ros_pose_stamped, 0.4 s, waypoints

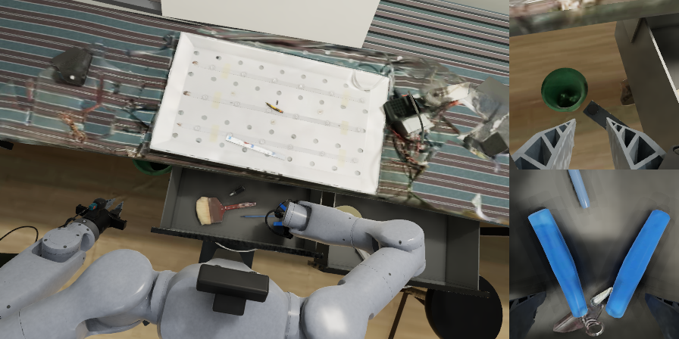R 223 -212 -213, 4 -10 -99, 99 -15 5, 75. L 156 371 10, 56 -8 -82, -14 -99 0, 24. Camera 147 26 1015, 19 -5 -98, 18 -98 8
right_pose: {position: {x: 0.2226, y: -0.2118, z: -0.2126}, orientation: {x: 0.757, y: 0.651, z: -0.018, w: 0.050}}
right_gripper: {position: 0.0751}
left_pose: {position: {x: 0.1561, y: 0.3715, z: 0.0099}, orientation: {x: 0.952, y: -0.068, z: 0.298, w: 0.022}}
left_gripper: {position: 0.0239}

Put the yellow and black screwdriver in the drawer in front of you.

right_pose: {position: {x: 0.2229, y: -0.2105, z: -0.2027}, orientation: {x: 0.757, y: 0.651, z: -0.018, w: 0.050}}
right_gripper: {position: 0.0752}
